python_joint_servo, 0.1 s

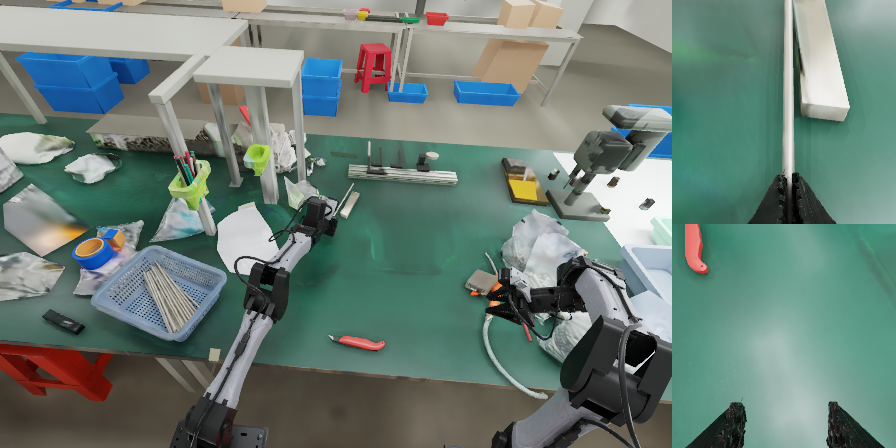R joints -26 102 82 -80 -48 -102, 322 -324 175, 23 71 -66, 95 -31 -1, 40. L joints -14 170 153 -13 4 4, 718 118 39, 82 -28 -51, -34 -94 -2, 6. Camera -117 62 877, 70 3 -72, 8 -100 3
right.servo_j([-0.449, 1.783, 1.438, -1.393, -0.832, -1.786])
right.gripper.move(0.040)
left.servo_j([-0.250, 2.964, 2.672, -0.232, 0.073, 0.065])
left.gripper.move(0.006)

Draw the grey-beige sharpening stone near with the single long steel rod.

left.servo_j([-0.239, 2.937, 2.670, -0.184, 0.080, 0.060])
left.gripper.move(0.000)
